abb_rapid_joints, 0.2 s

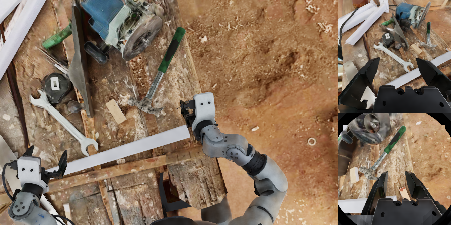R joints -41 -40 20 -16 98 39 -56, 342 -104 77, 72 16 -67, -3 -96 -26, 38. L joints -23 53 38 -24 -6 83 -67, 288 281 153, 75 -32 -58, -35 -94 8, 82. Camera 253 -20 1195, 7 -2 -100, -21 -98 1
T_ROB_R: MoveAbsJ [-41.2,-39.7,19.8,-16.5,97.8,39.5,-55.6], vmax, fine, tool0;
T_ROB_R: g_MoveTo 37.7;
T_ROB_L: MoveAbsJ [-22.9,52.8,37.6,-24.3,-6.3,82.6,-67.5], vmax, fine, tool0;
T_ROB_L: g_MoveTo 81.8;

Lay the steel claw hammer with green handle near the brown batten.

T_ROB_R: MoveAbsJ [-48.1,-30.6,20.8,-6.0,96.8,33.4,-61.7], vmax, fine, tool0;
T_ROB_R: g_MoveTo 38.9;
